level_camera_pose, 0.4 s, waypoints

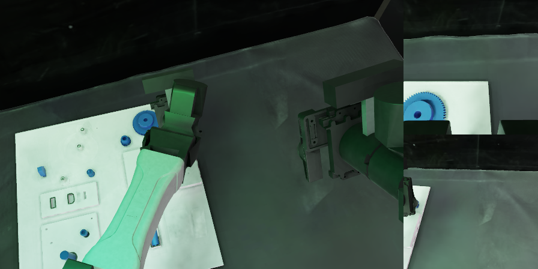R 176 520 224, -25 65 72, 95 0 33, 73. L -67 725 358, -17 69 70, 97 0 24, 9. Camera 757, -2 91 42, 100 2 0
R544630306475565572595500533073 L483681339483569570597500524009

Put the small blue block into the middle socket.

R544630306475565571595500533073 L482675338484570569597499524000
